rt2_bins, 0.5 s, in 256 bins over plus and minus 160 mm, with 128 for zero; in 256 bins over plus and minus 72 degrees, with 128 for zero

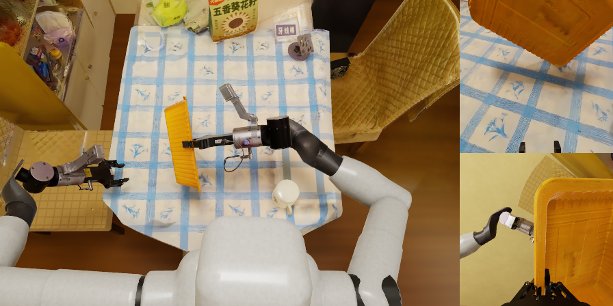R 387 145 280, -1 97 -25, 52 -20 -83, 4. L 360 376 92, 26 -66 -70, -93 -36 -1, 45. Camera 33 38 1174, 34 -1 -94, -1 -100 1

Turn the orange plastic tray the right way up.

0 122 113 107 108 83 136 253 128 128 128 128 128 128 95
